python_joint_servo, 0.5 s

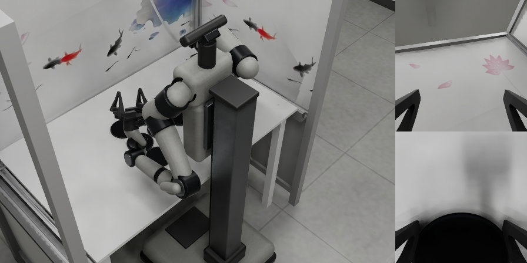R joints -2 35 10 -93 34 72 0, 485 -413 13, 30 -5 -95, -17 -99 0, 90. L joints 54 28 11 -139 1 -77 -7, 255 162 360, 36 -35 86, -9 -93 -34, 89. Torso joints 640. Base. Camera -887 937 1573, 50 -48 -72, -70 -72 0
right.servo_j([-0.029, 0.605, 0.176, -1.615, 0.598, 1.256, -0.004])
right.gripper.move(0.090)
left.servo_j([0.951, 0.484, 0.198, -2.434, 0.010, -1.347, -0.124])
left.gripper.move(0.089)
torso.move(0.640)
base.move(0.000, 0.000, 0.000)

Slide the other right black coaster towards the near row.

right.servo_j([0.122, 0.620, 0.272, -1.801, 0.654, 1.309, 0.046])
right.gripper.move(0.089)
